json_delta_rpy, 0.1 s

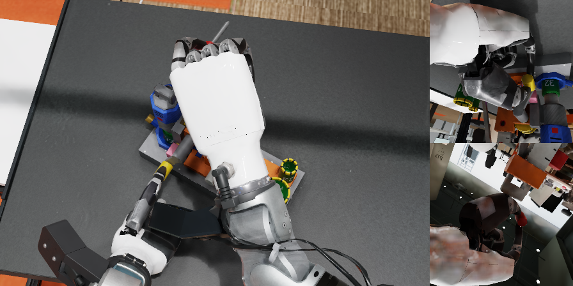R 427 24 257, 92 10 -38, 26 58 78, 13, tips 10 89 181, 0 118 180, -11 82 116, -28 85 117, -46 87 119. L 344 78 71, 98 -17 4, -7 -18 98, 14, tips 6 -86 182, -4 -119 178, -16 -84 118, -33 -83 117, -51 -87 118. Camera 93 -33 765, 40 6 -91, 14 -99 0

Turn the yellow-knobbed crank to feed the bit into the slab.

{"right": {"position": {"x": -0.2, "y": 0.3, "z": 0.4}, "rotation": {"roll": -0.1, "pitch": 0.0, "yaw": -0.1}, "grip": 0.00}, "left": {"position": {"x": 0.8, "y": 1.2, "z": 2.5}, "rotation": {"roll": 0.4, "pitch": -0.3, "yaw": 0.0}, "grip": 0.00}}
